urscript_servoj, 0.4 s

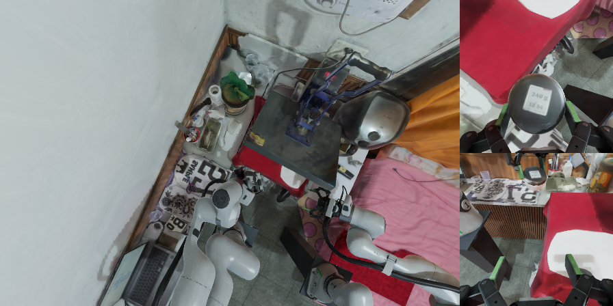R joints 115 -65 -96 -153 -12 169 -74, 364 66 185, -11 87 -47, 99 12 0, 91. L joints -8 -48 38 -171 12 138 66, 326 374 187, 26 -26 -93, -77 -64 -4, 84. Camera 377 489 1319, 3 2 -100, 41 -91 0
servoj([2.0089, -1.1294, -1.6737, -2.6699, -0.2138, 2.9469, -1.2995]) # right
rq_move(0) # right
servoj([-0.1420, -0.8381, 0.6665, -2.9783, 0.2020, 2.4124, 1.1603]) # left
rq_move(19) # left

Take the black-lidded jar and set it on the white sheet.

servoj([2.1445, -1.1014, -1.6536, -2.6197, -0.1845, 2.9855, -1.2440]) # right
servoj([-0.3308, -0.9060, 0.7377, -2.9943, 0.1140, 2.3821, 1.2905]) # left
rq_move(132) # left
